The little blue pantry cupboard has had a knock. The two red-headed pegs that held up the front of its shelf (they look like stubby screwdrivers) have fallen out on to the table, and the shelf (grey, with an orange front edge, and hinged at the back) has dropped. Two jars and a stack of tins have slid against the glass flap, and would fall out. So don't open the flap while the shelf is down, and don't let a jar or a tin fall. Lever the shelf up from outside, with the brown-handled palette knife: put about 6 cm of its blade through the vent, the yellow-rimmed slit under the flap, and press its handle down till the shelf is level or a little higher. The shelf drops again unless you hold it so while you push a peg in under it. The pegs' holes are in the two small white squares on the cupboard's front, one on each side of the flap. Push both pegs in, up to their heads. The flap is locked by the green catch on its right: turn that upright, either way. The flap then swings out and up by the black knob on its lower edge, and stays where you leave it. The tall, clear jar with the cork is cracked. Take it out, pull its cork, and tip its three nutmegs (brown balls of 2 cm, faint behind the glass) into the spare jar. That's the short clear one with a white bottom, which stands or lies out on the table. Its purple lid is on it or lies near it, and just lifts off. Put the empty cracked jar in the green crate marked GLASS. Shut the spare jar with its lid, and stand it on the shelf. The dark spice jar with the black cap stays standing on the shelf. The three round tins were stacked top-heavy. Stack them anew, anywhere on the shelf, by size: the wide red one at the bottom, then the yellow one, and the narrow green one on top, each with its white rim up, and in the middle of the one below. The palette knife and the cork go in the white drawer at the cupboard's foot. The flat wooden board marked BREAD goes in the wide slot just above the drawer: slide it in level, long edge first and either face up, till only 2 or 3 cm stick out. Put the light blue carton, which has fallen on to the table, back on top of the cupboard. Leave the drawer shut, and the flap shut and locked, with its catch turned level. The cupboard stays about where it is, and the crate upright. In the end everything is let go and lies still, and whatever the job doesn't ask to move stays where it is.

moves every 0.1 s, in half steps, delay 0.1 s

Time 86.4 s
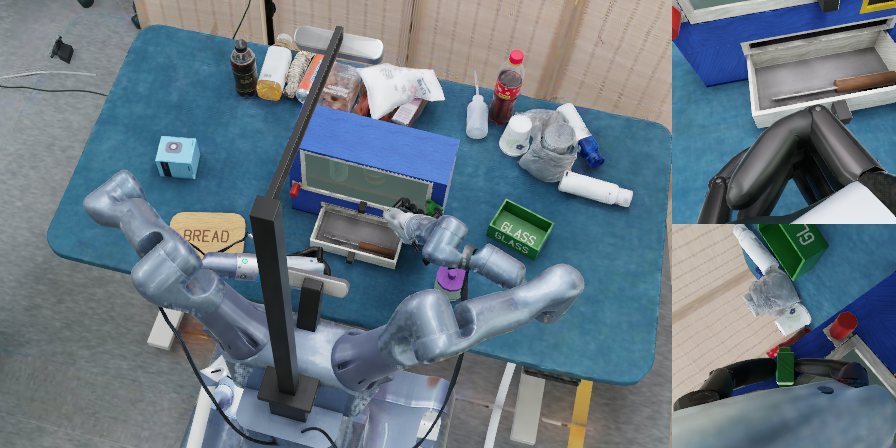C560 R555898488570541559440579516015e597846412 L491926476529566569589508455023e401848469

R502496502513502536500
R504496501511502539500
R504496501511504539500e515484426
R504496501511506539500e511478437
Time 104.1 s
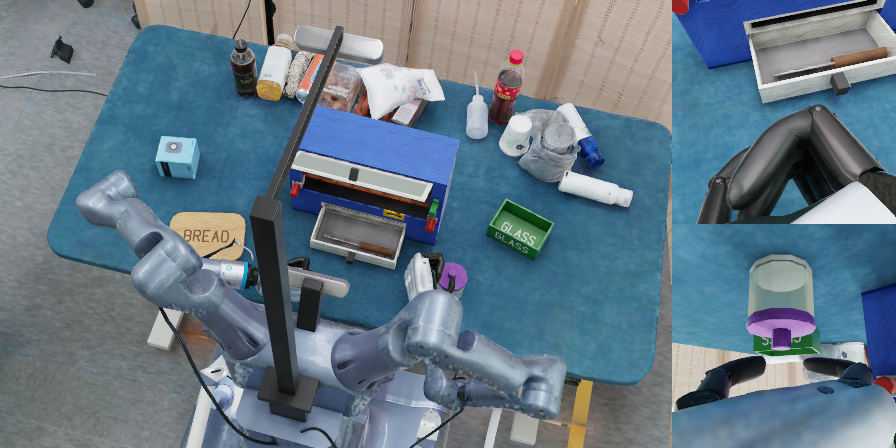C560 R565918464566558548442499581033e592862377 L485926469534568565586505450024e399846468

R516520509
R500534502
R496534503
R496524503e487516494
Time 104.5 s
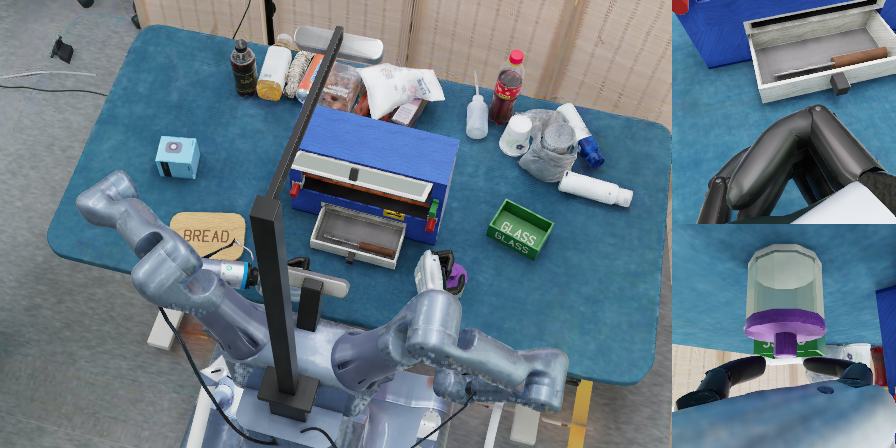C560 R567924466566558548442500581033e592862379 L485926469534568565586505450024e399846468

R498514502e490510492
R500506500500500500464
R500502500500500500464
R500500500500500500488
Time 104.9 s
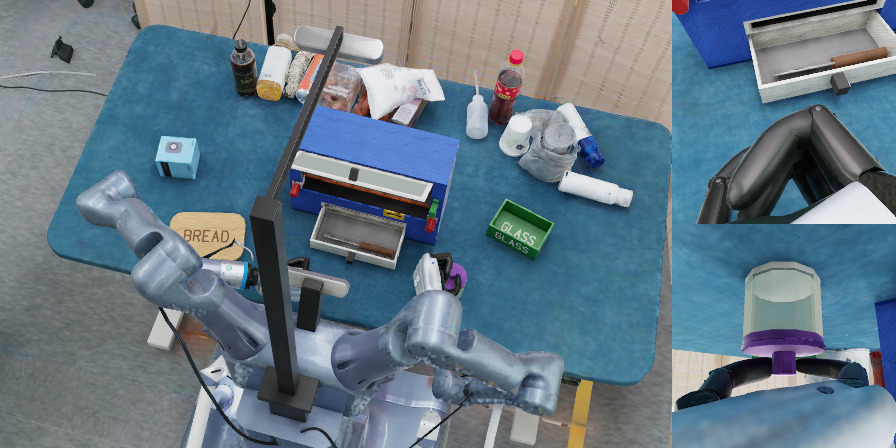C560 R567925466566558548441500581016e591863379 L485926469534568565586505450024e399846468

R500500500500500500488
R500500500500500500488
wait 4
R500488500
R500476500
R508462501500502500490
R516454499
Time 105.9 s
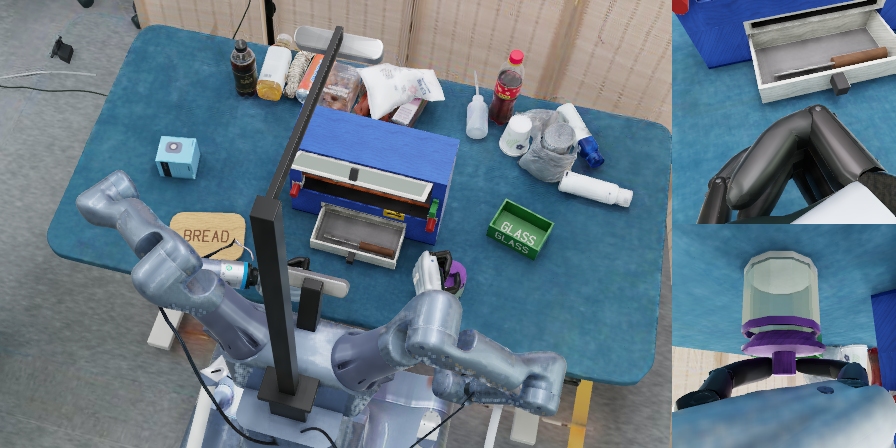C560 R567921466566558548441500581016e592861377 L485926469534568565586505450024e399846468

R563474499498514500490
R609500496498522500490e509476474
R627524495500526498490e500490476
R625536495499524496490
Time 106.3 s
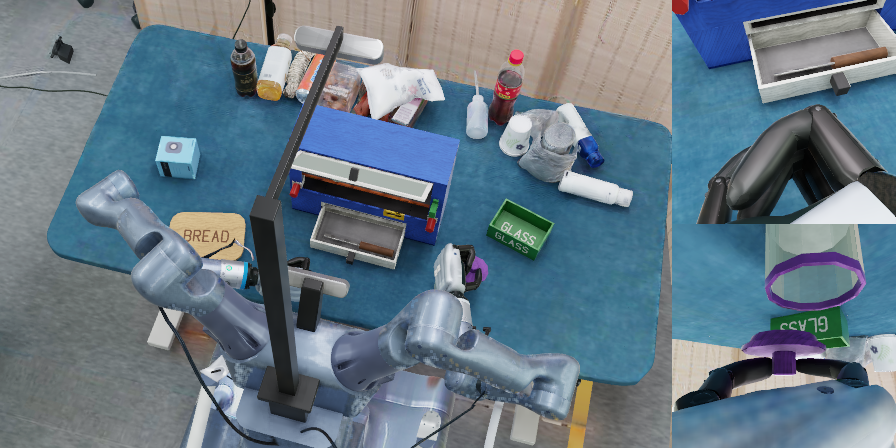C560 R585920466571559539452499588016e594857375 L485926469534568565586505450024e399846468

R618550499500524498490
R614552501499524496490
R590550502500518498490e479532510
R570544503502514500490e477534510
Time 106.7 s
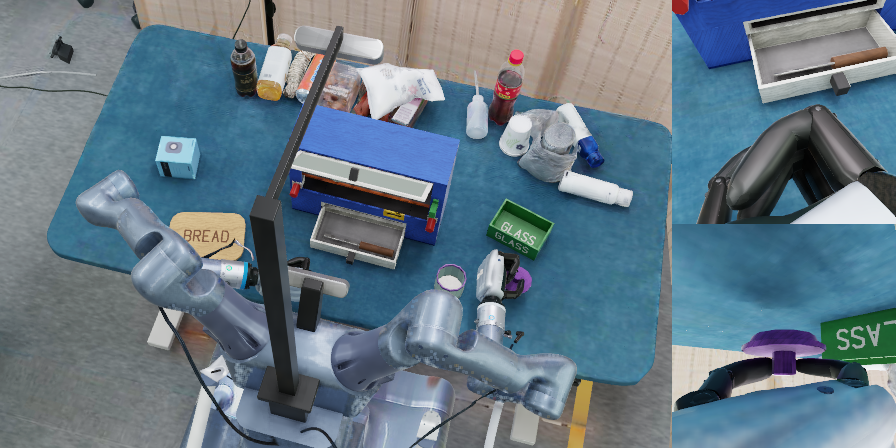C560 R608930465577558527467500594016e592861376 L485926469534568565586505450024e399846468

R535538502500508498490
R509532502
R497520505
R496510503
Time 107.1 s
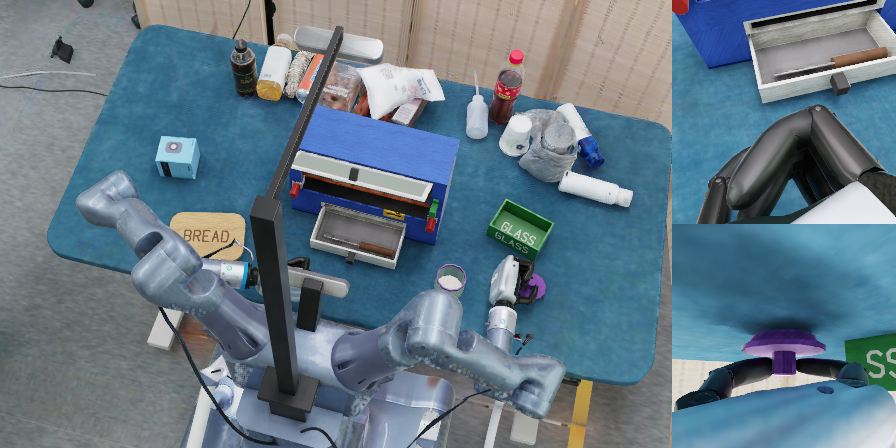C560 R613937464578558523471501596016e589865378 L485926469534568565586505450024e399846468

R497502505
R497500505
R498498502
R498498502
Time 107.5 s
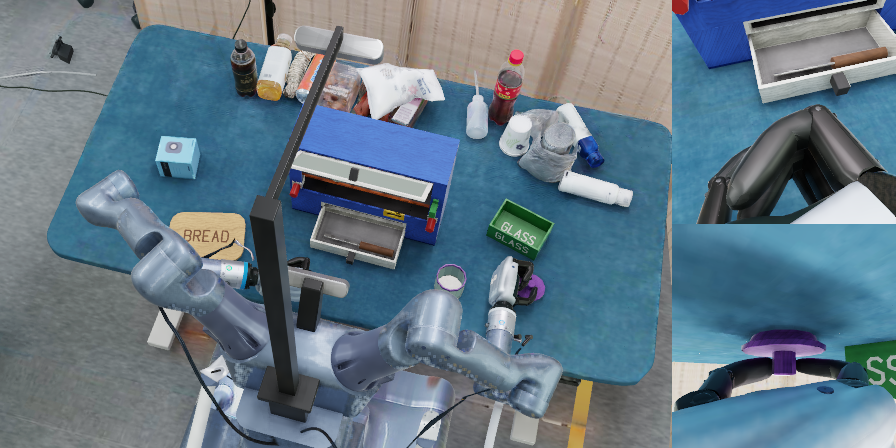C560 R612938465578558524471500596016e588866379 L485926469534568565586505450024e399846468

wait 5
R500500500500500500526
R500500500500500500526
R500500500500500500516
R500500500500500500505
hold
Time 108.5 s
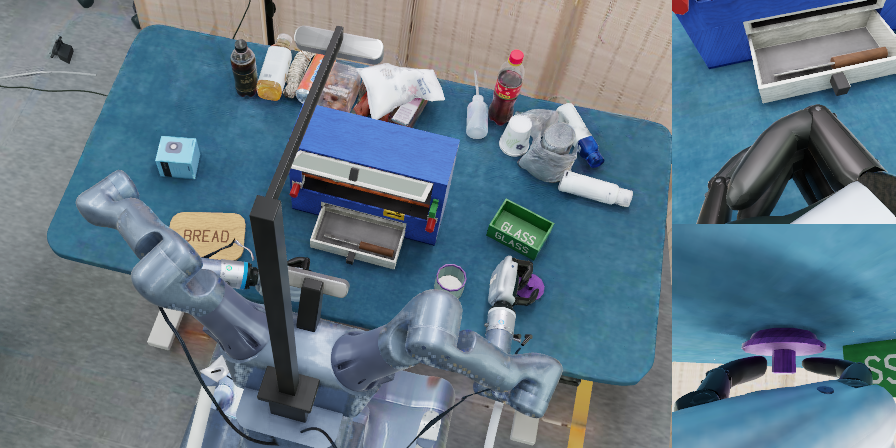C560 R612938465578558524471500596030e589866379 L485926469534568565586505450024e399846468

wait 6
R500476500
R500454500
R494442499502498500505
R482440501502494498505
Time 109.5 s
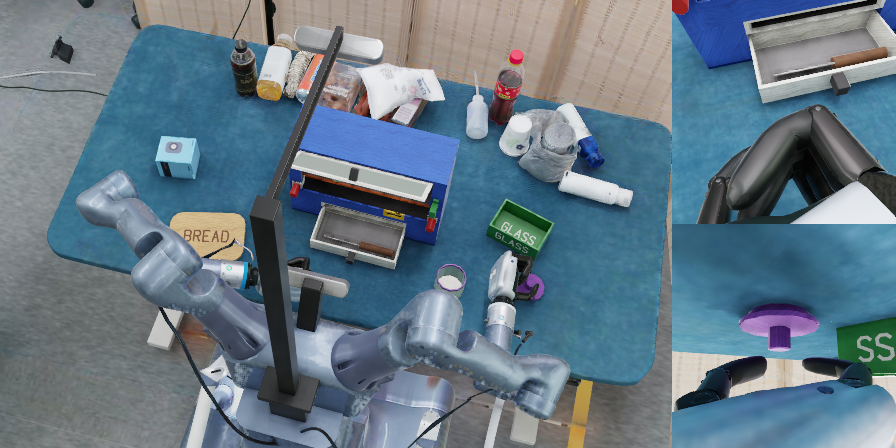C560 R611930466578557525469500595031e592862376 L485926469534568565586505450024e399846468

R443434509505482495507
R413432514507474493506e504476469
R391440516509470492507e497490470
R389448516509470492506
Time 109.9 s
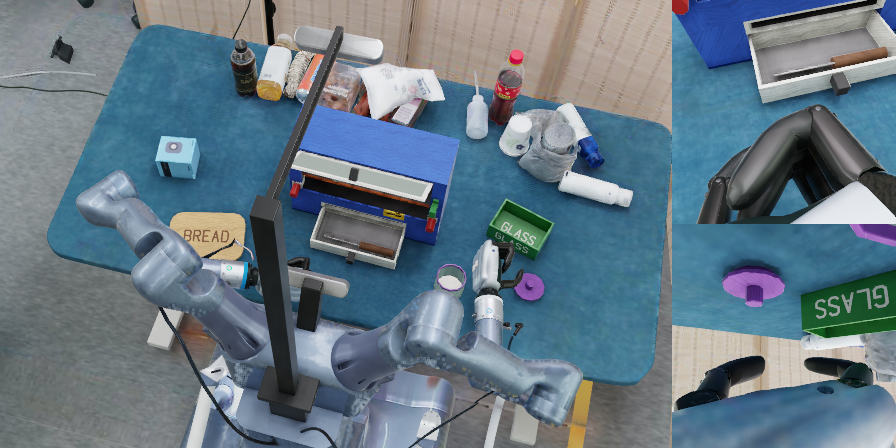C560 R594916469575552541454497589035e594857372 L485926469534568565586505450024e399846468

R384462519508468490508
R380470522508468490507
R373476529509468492508e482528501
R374478533509468492507e478534504
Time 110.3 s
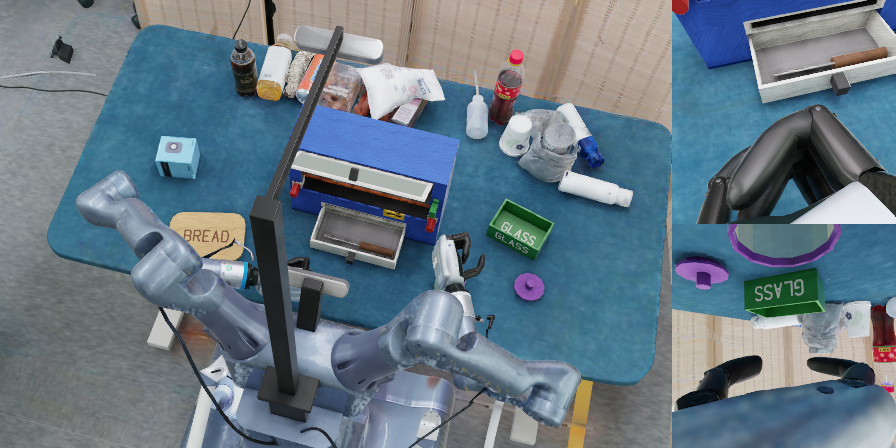C560 R569909474567543561434496575040e593859373 L485926469534568565586505450024e399846468

R379482539508468490508
R378484545507468493507
R377484549507468493508e481536542
R378484553509468492507e476536545
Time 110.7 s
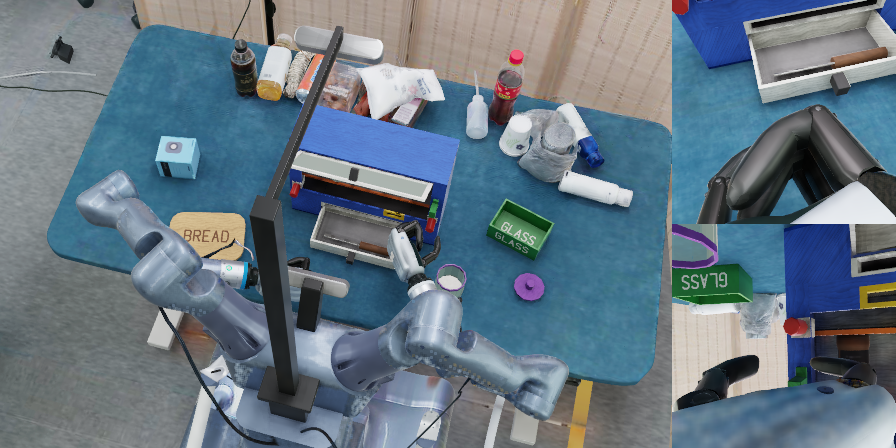C560 R545905482553536577419497558046e589865380 L485926469534568565586505450024e399846468

R385484558509470492507
R383484562509470492506
R384484564509470492505
R384484564511470494500e462524582
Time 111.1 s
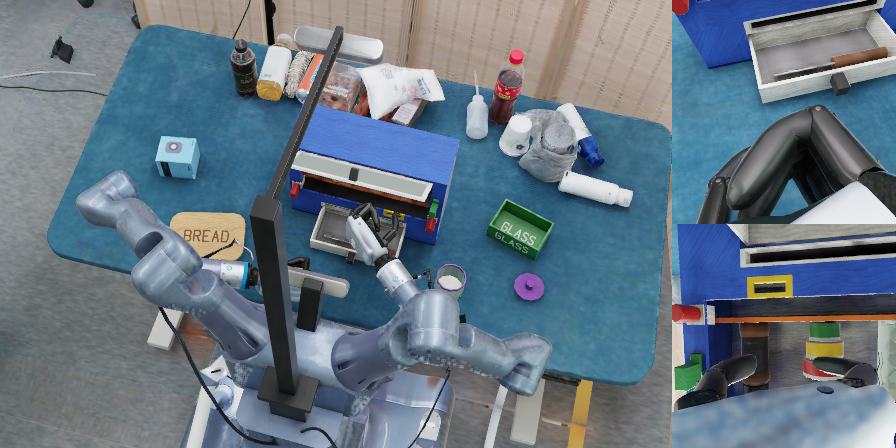C560 R521902495538528588408499539050e584871394 L485926469534568565586505450024e399846468

R381484563513474494500e448526583
R381486561517476493500
R425492534510484498500
R473492509504494499500
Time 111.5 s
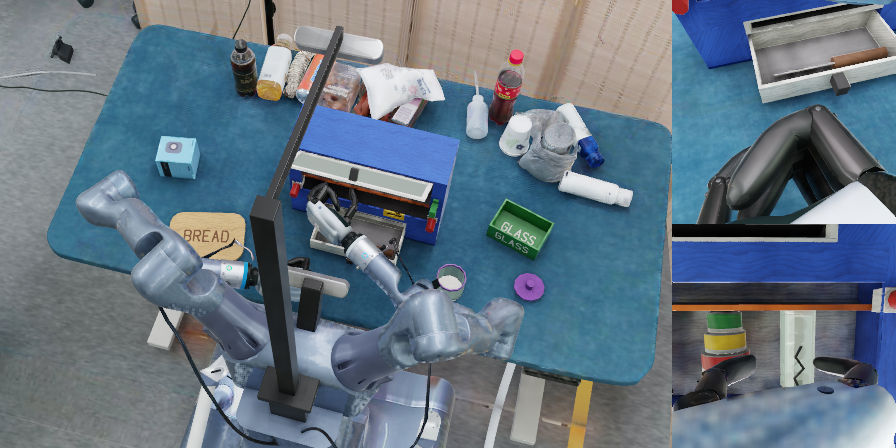C560 R501900505523519595403500524050e577874409 L485926469534568565586505450024e399846468

hold
hold
R504502501
R504500501
